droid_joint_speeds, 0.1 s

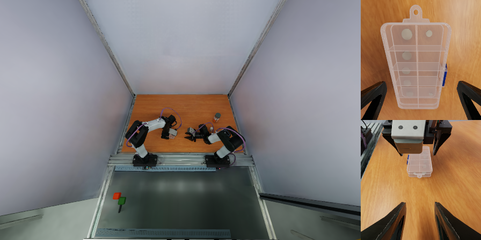R joints 33 92 16 40 -41 -25, 204 -44 59, 16 89 -43, 98 -19 -1, 36. L joints -38 99 59 -50 -1 62, 227 131 38, 0 2 -100, -98 17 0, 92. Camera -162 6 967, 50 0 -86, 0 -100 0

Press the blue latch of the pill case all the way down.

[0.00, 0.00, 0.00, -0.01, 0.00, 0.00, 0.61, -0.01, -0.01, 0.00, 0.01, 0.00, -0.02, 0.00]
